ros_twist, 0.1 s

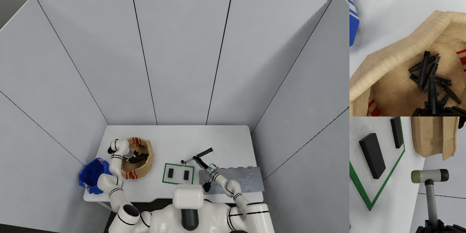R 425 -69 103, 74 58 -35, 22 29 93, 13. L 429 332 106, 11 -9 -99, 85 -51 14, 15. Camera -104 41 1459, 54 1 -84, -2 -100 -3

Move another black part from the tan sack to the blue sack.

right_twist: {linear: {x: 0.000, y: 0.000, z: 0.000}, angular: {x: 0.00, y: 0.00, z: 0.00}}
right_gripper: {position: 0.000}
left_twist: {linear: {x: -0.038, y: 0.007, z: 0.069}, angular: {x: 0.13, y: -0.07, z: -1.30}}
left_gripper: {position: 0.010}
